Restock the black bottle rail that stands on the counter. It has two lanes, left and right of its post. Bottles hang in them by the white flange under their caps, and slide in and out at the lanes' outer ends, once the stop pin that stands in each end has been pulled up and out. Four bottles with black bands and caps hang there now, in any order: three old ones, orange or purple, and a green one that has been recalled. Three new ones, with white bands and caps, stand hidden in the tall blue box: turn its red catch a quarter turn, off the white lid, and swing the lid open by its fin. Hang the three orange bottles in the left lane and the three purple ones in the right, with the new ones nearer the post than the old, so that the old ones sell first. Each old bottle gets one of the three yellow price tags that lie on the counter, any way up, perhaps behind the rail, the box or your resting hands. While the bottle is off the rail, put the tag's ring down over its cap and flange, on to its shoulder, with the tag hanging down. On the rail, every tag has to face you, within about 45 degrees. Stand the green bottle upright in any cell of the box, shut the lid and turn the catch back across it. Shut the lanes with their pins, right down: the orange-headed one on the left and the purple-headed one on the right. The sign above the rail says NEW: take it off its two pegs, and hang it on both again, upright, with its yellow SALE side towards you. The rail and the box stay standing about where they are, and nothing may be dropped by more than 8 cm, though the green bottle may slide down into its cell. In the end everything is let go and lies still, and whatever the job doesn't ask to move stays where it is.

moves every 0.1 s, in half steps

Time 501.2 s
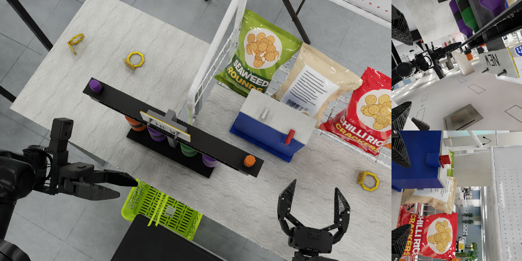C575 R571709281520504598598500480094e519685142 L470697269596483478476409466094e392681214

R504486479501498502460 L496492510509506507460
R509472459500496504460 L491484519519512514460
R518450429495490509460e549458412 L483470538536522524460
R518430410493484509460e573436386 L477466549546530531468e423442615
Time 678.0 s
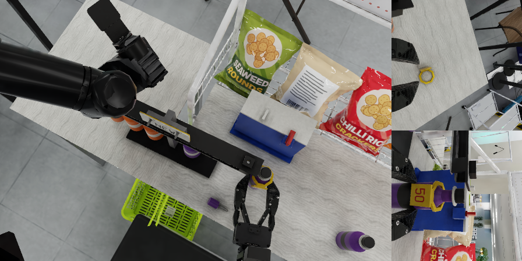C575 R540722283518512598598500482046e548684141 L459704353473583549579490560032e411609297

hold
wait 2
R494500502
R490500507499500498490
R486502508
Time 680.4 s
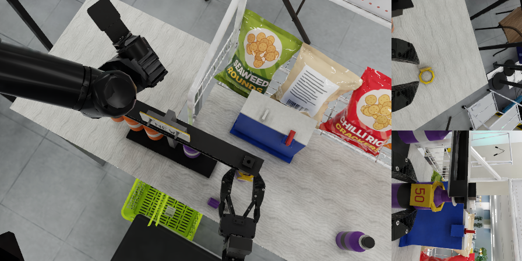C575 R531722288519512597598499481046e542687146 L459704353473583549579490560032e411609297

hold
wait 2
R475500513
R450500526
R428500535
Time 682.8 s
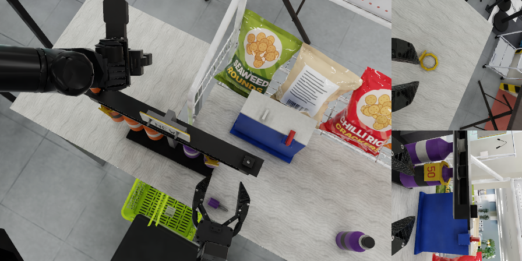C575 R523722282527519595596506472075e543687146 L463717358509586550599497489032e397609292

R612496457479522511508 L477520518500578504500
R615482469476520510500 L468514518500578504500
R616474477473520507500 L468510516499578503500
R616460487472518505500e517494495 L463508516501578502500
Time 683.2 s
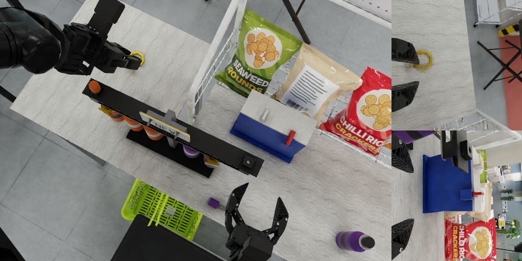C575 R545720275537540584590505457080e549683141 L459720360536586536575497434032e394606290

R615458495469516504500e510506518 L461510510502578504500
R616454496470518506500 L460512508502578506500
R613450500472520510500 L461516510504580505500
R600460494475520513500 L463520509502572504500e528544521
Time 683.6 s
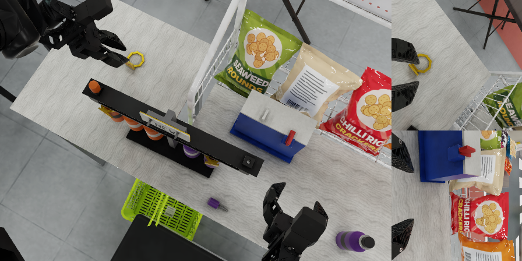C575 R565714273542562566585500447080e549687149 L453721361550586511524499403032e398609292

R589468490481520512500 L462524508502562504500e534558523
R566484487487516510500 L478516509503542503500
R546494491492512508500 L483516507502526504500
R522500495495506504500e518498512 L495506504501514502500
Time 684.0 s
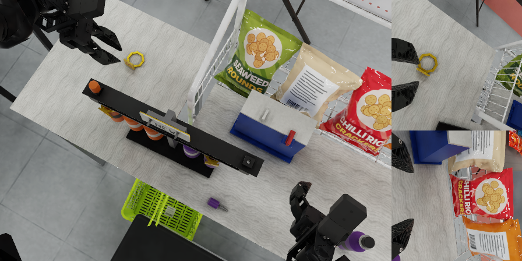C575 R576711270544570556579500439080e546691161 L449724363550587498495500400032e403617295

R508500499e521496498 L496506502
hold
hold
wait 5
L505516502500506500500
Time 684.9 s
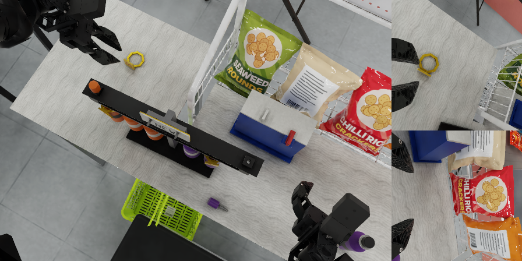C575 R577711270544571556579500439080e548690161 L449725363549587497494501400032e404619296

L510534502500512500500
L514544498498510501500
L516544497
L519536498
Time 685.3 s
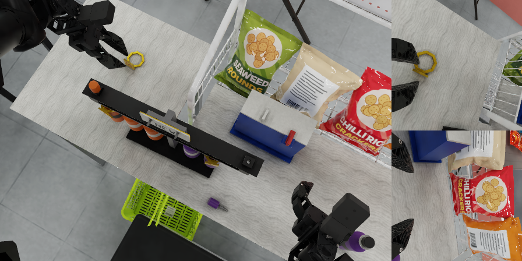C575 R577711270544571556579500439080e548690161 L452732363549587494488500401032e410627297

L516530497
L511516500499500498467
L504506500499500498467
L499500503502500499476
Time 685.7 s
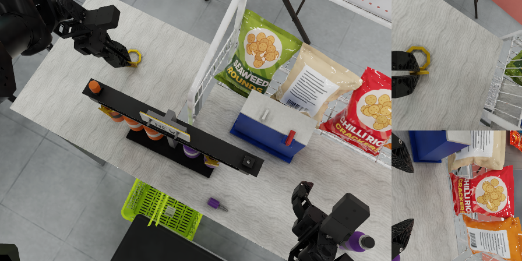C575 R577711270544571556579500439080e548690161 L454736362549587494488500401004e412630297

L501498502502500499494
hold
hold
hold
L494474501
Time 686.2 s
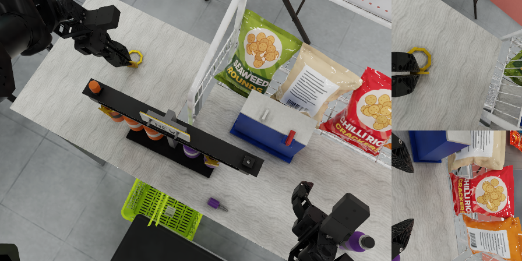C575 R577711270544571556579500439080e548690161 L454735362549587494488500401003e411628297

L492448501
L505430491508506499497
L518426475514514498497
L535416455524522496497
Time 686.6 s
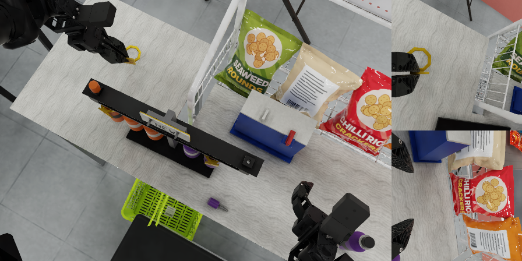C575 R577711270544571556579500439080e548690161 L455722359549587497481508402003e403614295

L546408444533528495497
L553406432534532492497
L552408434537530491497
L552412434540530492497e419472432
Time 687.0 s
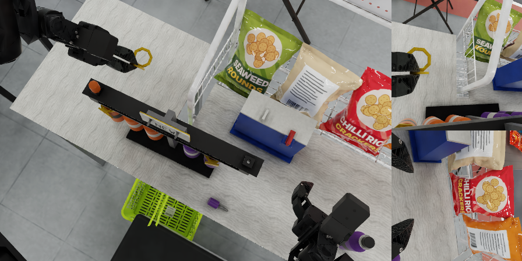C575 R577711270544571556579500439080e548690161 L464705345552585509461533414003e388600284

L554414433540532492497e422492433
L560414436543534488497
L555420435545534488497
L552428434545534488497
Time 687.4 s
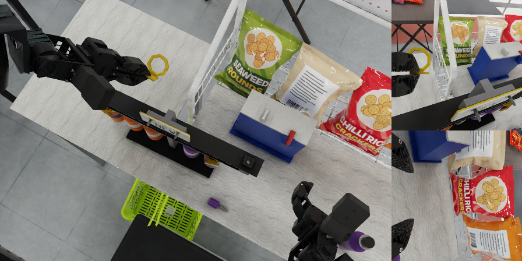C575 R577711270544571556579500439080e548690161 L476689332562576521446560441003e377596272

L552432434547536489497
L550440433548536490497
L551446431548536490497
L551456431550536490497
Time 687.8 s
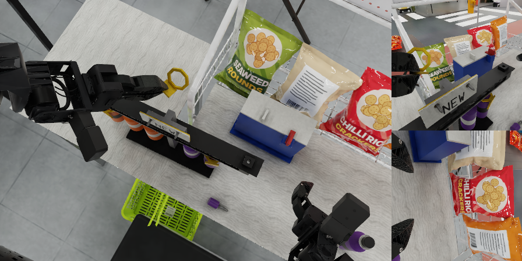C575 R577711270544571556579500439080e548690161 L487676319574561528441579483003e375589266

L555460429552536489497e495494487
L556470426551534491497e496510500
L561476424550534490497
L562490421550534490497
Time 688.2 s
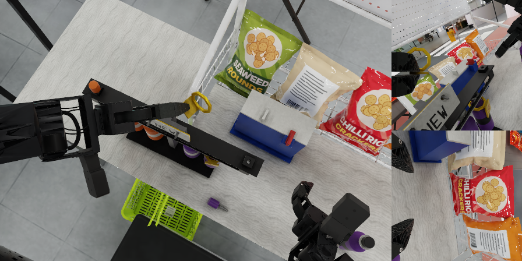C575 R577711270544571556579500439080e548690161 L498670306585544530448580530003e375592267

L560500422549532492497
L559510425543528495497
L557516430539526494497
L555522440534520494497
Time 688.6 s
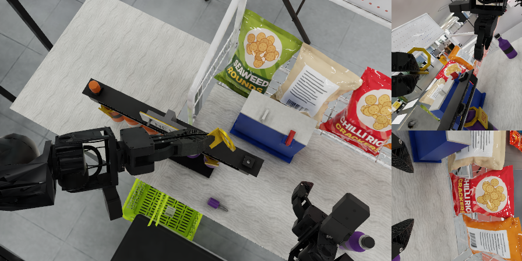C575 R577711270544571556579500439080e548690161 L510672291592532524460566564003e377609276

L552528449533514497497e559558566
L562544437540514498497e624534612
L577562411541520500497e663554622
L585582394536518502497e673594596
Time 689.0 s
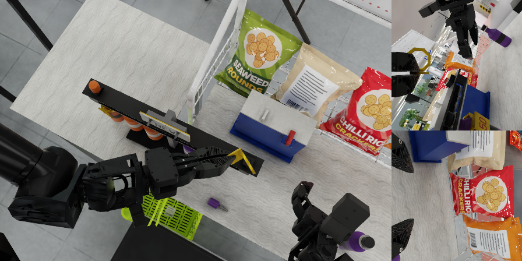C575 R577711270544571556579500439080e548690161 L522681282593525526466543583003e397621291

L580588403532512504497
L576586418530504505497
L576588422527500506497
L574592423522496506497
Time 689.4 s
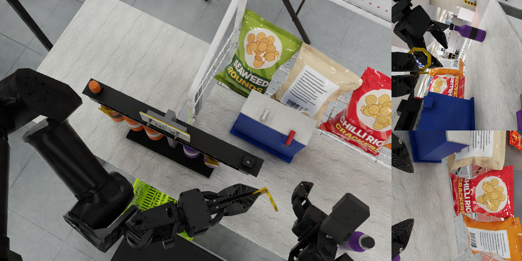C575 R577711270544571556579500439080e548690161 L536700267592524531464521591003e426644295

L573594427519492505497
L572596428518488506497
L569598432518484507497
L561588439514484507497
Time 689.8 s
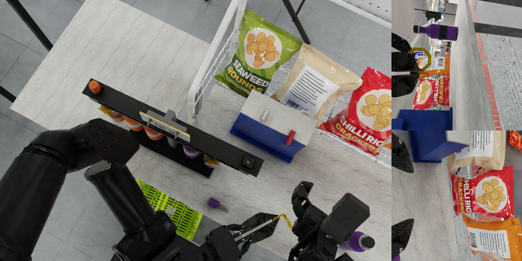C575 R577711270544571556579500439080e548690161 L550721255587524544454505589003e446665282

L553578447509484507497
L535562465506488504497e516566421
L520548476503494501497e489552439
L505542496
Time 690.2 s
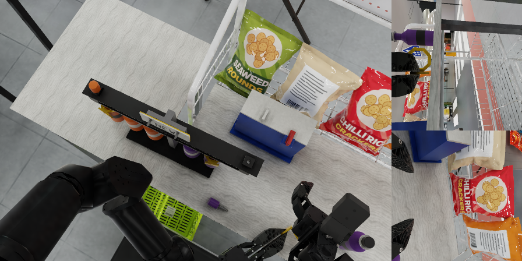C575 R577711270544571556579500439080e548690161 L556734248583524551448500585003e451677268

L504534498
L504516498
L497514499e487510490
L495514498e486508493
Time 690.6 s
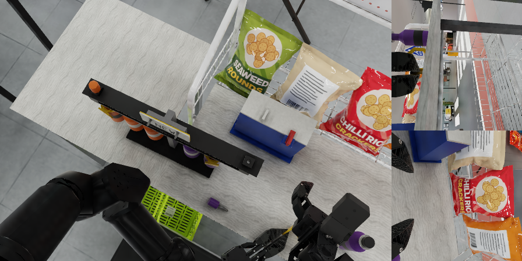C575 R577711270544571556579500439080e548690161 L557735248583522551448501585003e450679265

L493514499
L493514499
L493514499
L493514499
L493514499
R497502497492502508500 L497506499
R493502494482502514500 L500498500
